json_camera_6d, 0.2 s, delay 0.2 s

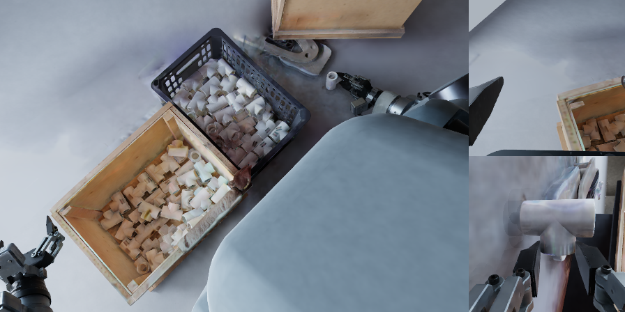R 346 -259 1237, -66 -54 52, -28 -46 -84, 33. L -435 150 779, -43 -58 69, 87 -48 12, 101. Camera 1188, 0 -21 -98
{"right": {"position": [0.346, -0.259, 1.237], "rotation": [-0.699, 0.699, -0.151, -0.284, -0.464, -0.839], "gripper": 0.033}, "left": {"position": [-0.435, 0.150, 0.779], "rotation": [-0.261, -0.652, -0.712, 0.867, -0.483, 0.125], "gripper": 0.101}}

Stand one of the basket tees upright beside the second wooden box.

{"right": {"position": [0.345, -0.261, 1.239], "rotation": [-0.698, 0.701, -0.145, -0.285, -0.458, -0.842], "gripper": 0.000}, "left": {"position": [-0.435, 0.150, 0.779], "rotation": [-0.261, -0.652, -0.712, 0.867, -0.483, 0.125], "gripper": 0.101}}
